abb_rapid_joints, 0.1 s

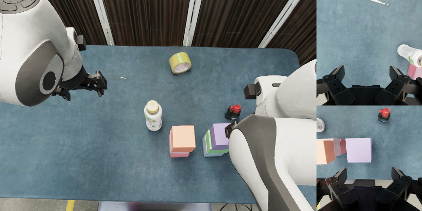R joints -1 -34 -2 -152 -1 119 -49, 360 -266 295, 1 0 -100, 6 -100 0, 85. L joints -23 -14 14 -132 4 119 -64, 468 193 306, -1 0 -100, 16 -99 0, 85. Camera 206 -26 869, 38 1 -92, 2 -100 0
T_ROB_R: MoveAbsJ [-0.6,-33.5,-2.1,-151.9,-1.4,118.8,-49.5], vmax, fine, tool0;
T_ROB_R: g_MoveTo 84.9;
T_ROB_L: MoveAbsJ [-22.7,-13.8,14.4,-132.2,3.9,118.6,-64.4], vmax, fine, tool0;
T_ROB_L: g_MoveTo 84.6;

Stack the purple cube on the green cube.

T_ROB_R: MoveAbsJ [-0.3,-33.4,-2.3,-151.8,-1.4,118.7,-49.0], vmax, fine, tool0;
T_ROB_R: g_MoveTo 85.0;
